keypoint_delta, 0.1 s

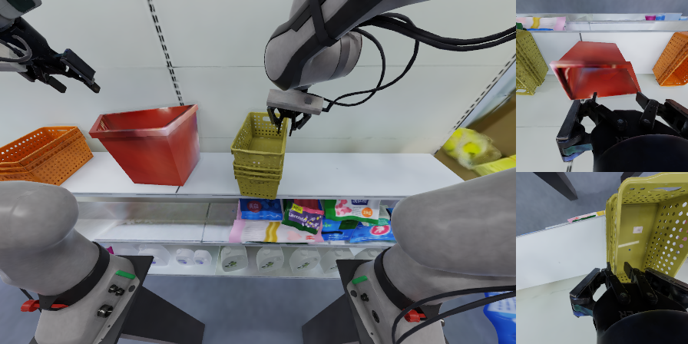R 89 318 538, -6 98 18, -97 -10 21, 36. L -474 163 493, -1 88 47, -100 -1 1, 88. Camera 557, -1 69 72, 100 1 0

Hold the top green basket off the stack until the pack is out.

R502503497498500507498500504
